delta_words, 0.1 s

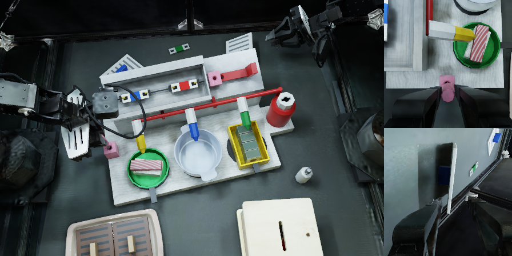R 212 725 608, -83 56 -5, -55 -83 -9, 30. L -224 683 292, 35 93 7, 23 -2 -97, 16. Camera 805, -2 91 42, 100 2 0

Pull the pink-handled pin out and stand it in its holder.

R left 8 down 4 away 1 tipnear 2 cw 4 tipleft 1 open 1 L close 16
